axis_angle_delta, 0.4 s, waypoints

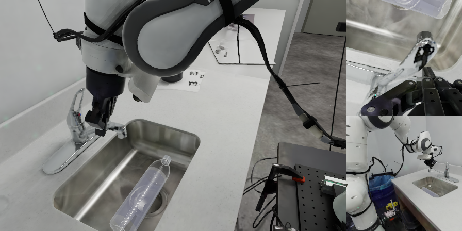R 644 165 139, 24 8 -97, -24 97 2, 0. Camera 347 478 460, 29 -77 -57, -93 -36 0

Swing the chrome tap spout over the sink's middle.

position: -2.2 -2.3 -0.2; rotation: -0.57 -0.21 -0.79 1.9; gripper: 0.1
